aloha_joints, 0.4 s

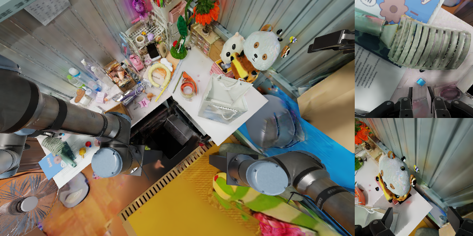R joints -72 -53 -111 -78 82 16, 371 -366 403, 48 1 -88, 0 -100 0, 87. L joints 3 -96 -130 -44 90 288, 110 724 17, 0 -1 -100, 26 97 -1, 26. Camera 75 -2 735, 23 7 -97, 8 -100 -6
[0.052, -1.670, -2.274, -0.774, 1.571, 5.021, 0.30, -1.257, -0.927, -1.942, -1.366, 1.426, 0.271, 1.00]

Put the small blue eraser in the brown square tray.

[0.058, -1.686, -2.275, -0.757, 1.568, 4.304, 0.30, -1.257, -0.927, -1.942, -1.366, 1.426, 0.271, 1.00]
